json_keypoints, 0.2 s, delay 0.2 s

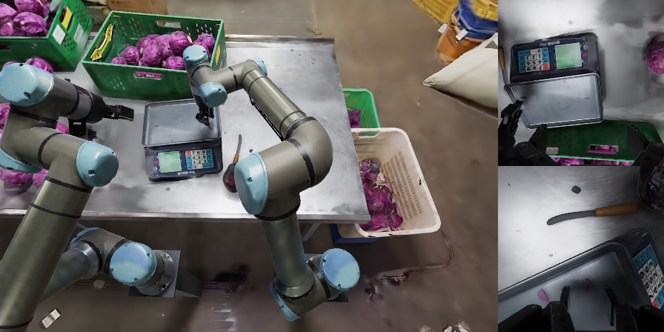R 568 140 177, 0 0 -100, -96 29 0, 40. L 373 359 423, 48 -2 -87, 2 100 -1, 88. Camera -118 -44 1032, 48 1 -87, 3 -100 0
{"right": {"points": [567.9, 139.5, 297.3, 596.5, 130.8, 177.3, 539.0, 148.3, 177.3]}, "left": {"points": [314.8, 361.2, 528.2, 373.8, 412.4, 422.5, 371.9, 304.8, 424.1]}}

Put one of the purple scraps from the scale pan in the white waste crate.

{"right": {"points": [565.5, 140.0, 273.1, 593.6, 131.2, 153.0, 536.2, 148.6, 153.2]}}
